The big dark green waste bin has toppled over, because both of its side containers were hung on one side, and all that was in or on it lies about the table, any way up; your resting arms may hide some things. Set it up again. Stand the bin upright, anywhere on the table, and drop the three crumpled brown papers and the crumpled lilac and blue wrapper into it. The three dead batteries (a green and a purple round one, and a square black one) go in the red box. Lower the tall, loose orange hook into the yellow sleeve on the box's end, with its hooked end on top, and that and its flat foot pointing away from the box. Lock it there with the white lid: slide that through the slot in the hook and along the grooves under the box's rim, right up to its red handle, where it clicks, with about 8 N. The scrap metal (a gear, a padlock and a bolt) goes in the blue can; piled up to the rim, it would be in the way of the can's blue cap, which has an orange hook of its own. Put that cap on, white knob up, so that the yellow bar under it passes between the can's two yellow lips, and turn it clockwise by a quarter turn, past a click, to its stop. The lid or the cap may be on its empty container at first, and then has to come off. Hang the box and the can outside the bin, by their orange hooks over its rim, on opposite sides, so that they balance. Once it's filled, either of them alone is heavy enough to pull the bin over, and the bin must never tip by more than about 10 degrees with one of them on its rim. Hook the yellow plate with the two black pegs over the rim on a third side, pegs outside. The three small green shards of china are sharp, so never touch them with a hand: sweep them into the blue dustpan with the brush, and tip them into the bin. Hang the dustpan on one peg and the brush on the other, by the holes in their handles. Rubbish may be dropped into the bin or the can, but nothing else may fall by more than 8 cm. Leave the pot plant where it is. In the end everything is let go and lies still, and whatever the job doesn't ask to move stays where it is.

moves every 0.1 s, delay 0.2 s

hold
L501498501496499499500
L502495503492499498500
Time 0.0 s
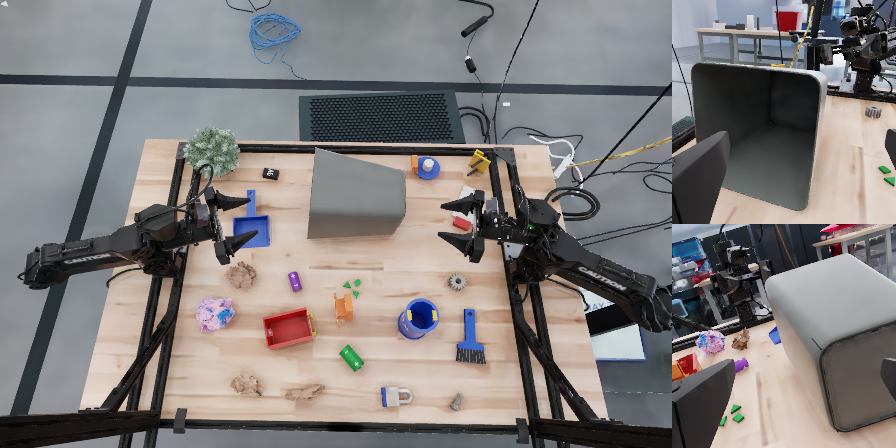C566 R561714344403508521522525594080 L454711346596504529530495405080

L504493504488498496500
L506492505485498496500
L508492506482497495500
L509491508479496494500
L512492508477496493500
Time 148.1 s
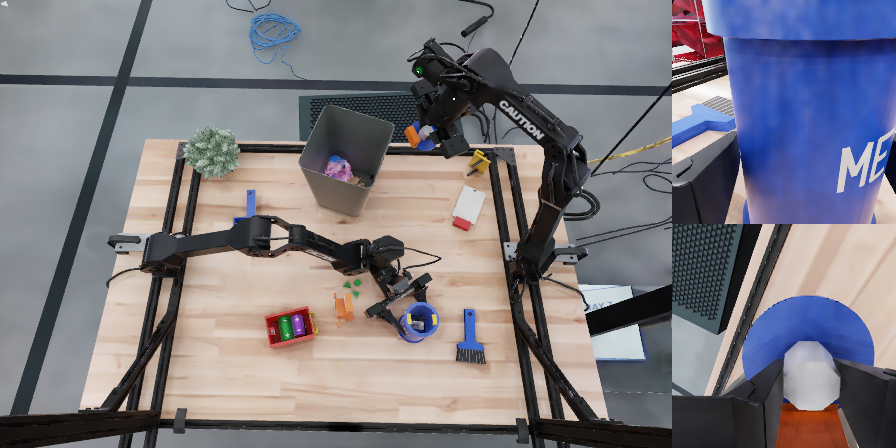C566 R550694388481596520548526416026 L550745289551510415414500448068

R477451431520453510490
R486455436519458510490
R494462445517465509490
R499471459513474507490
R501482476508485504490
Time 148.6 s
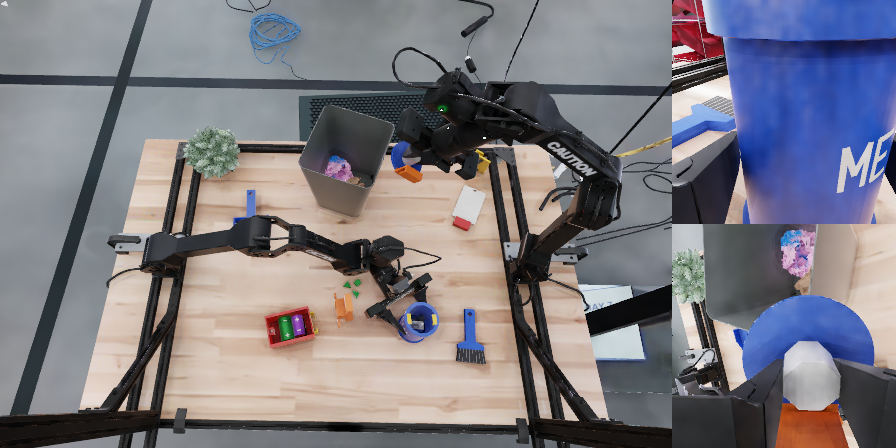C566 R537670355448583520583555486026 L550745289551510415414500448068

R500493491503494502490
R500499498
hold
hold
hold
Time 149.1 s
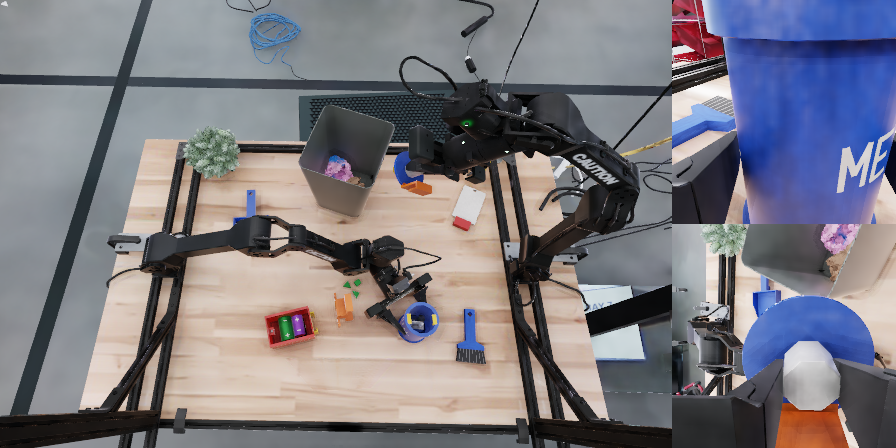C566 R537664347440578517580559507026 L550745289551510415414500448068

R499503496501497498490
R495514485503490494490
R491529469506480489490
R490544455509470485490
R493553444511461482490
R501559436512455480490
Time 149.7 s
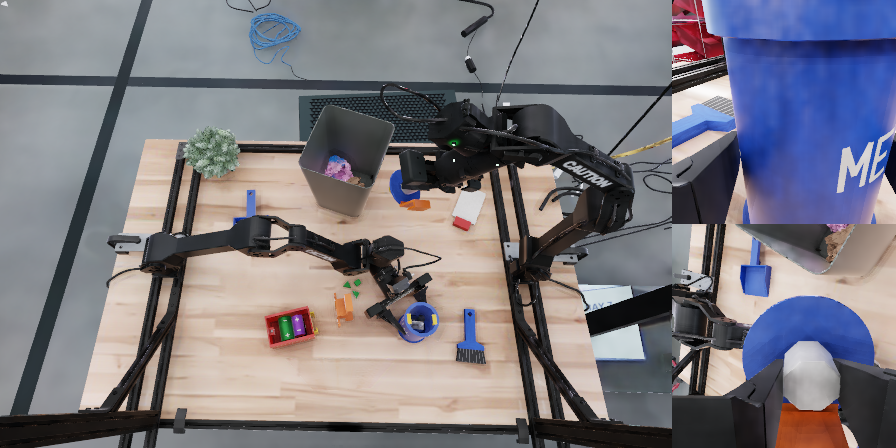C566 R535672338446584509582550526026 L550745289551510415414500448068

R511562432513452480490
R522563433512451481490
R530559440512452482490
R534552449510455484490
R533543461509461487490
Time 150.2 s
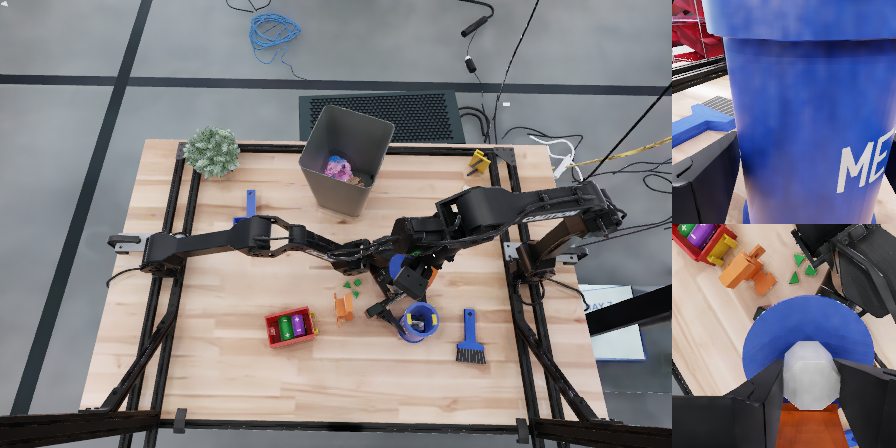C566 R540701307476597495545515588026 L550745289551510415414500448068

R528532473506470490490
R518519485504482494490
R507507495502494497490
R502502499
R500500500
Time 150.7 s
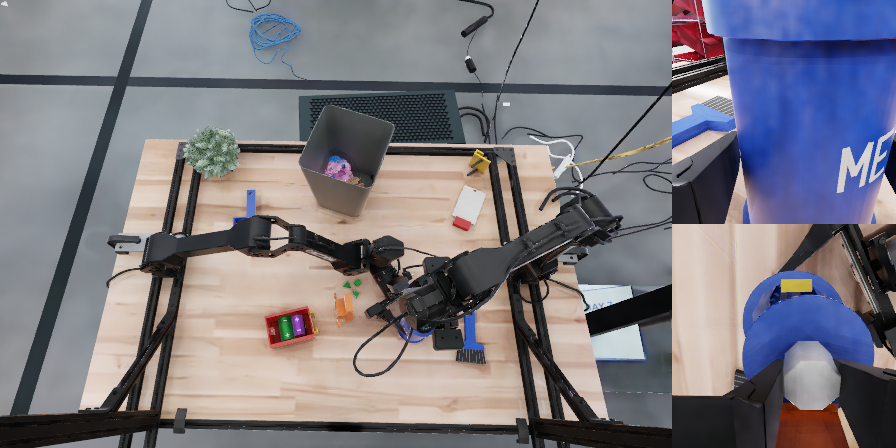C566 R553717292497600498496502600026 L550745289551510415414500448068

hold
hold
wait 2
R497503498
R490510494
R488511493500500501490
